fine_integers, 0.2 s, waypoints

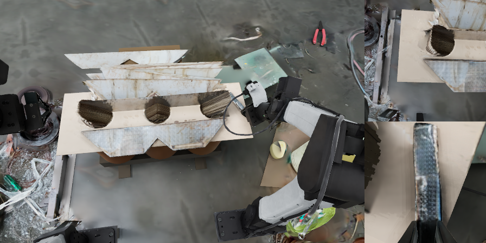R 363 -319 20, 46 25 -85, 39 -92 -6, 17. L 280 276 295, 48 -7 -87, 3 -100 9, 98. Camera 50 -9 724, 38 -10 -92, -12 -99 6
36270,-31890,1984,-28237,-5484,-7737,1703,27952,27598,29455,29632,772,7627,9820

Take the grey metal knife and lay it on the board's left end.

37909,-32757,8419,-27441,-5285,-8876,1050,28212,25137,29203,28308,1592,7858,9820
